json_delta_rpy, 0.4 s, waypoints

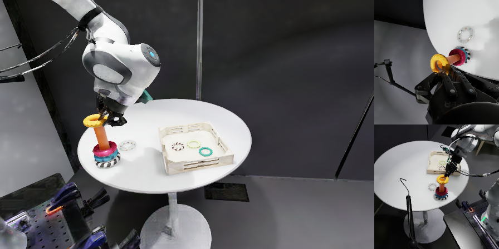R 377 166 211, -25 66 -71, 22 -68 -70, 23. Camera 183 -488 530, 60 64 -49, 72 -69 -1

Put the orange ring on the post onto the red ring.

{"arm": {"position": {"x": 5.4, "y": 0.5, "z": -57.4}, "rotation": {"roll": 0.3, "pitch": -1.8, "yaw": -0.1}, "grip": 0.00}}
